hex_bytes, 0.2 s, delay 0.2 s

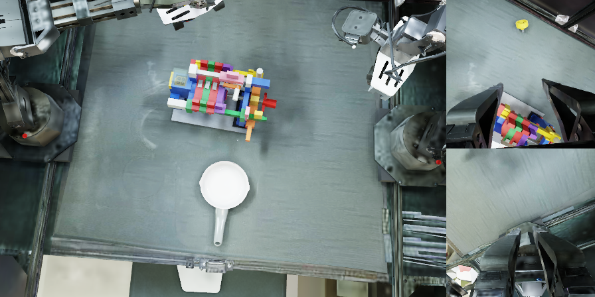R 299 764 324, -11 99 6, 48 1 87, 16. L -61 818 501, -7 92 39, 90 -10 41, 51. Camera 1031, 0 97 23, 100 0 0

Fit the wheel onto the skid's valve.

800800800800800800C058678F6A418477FC7C72D4
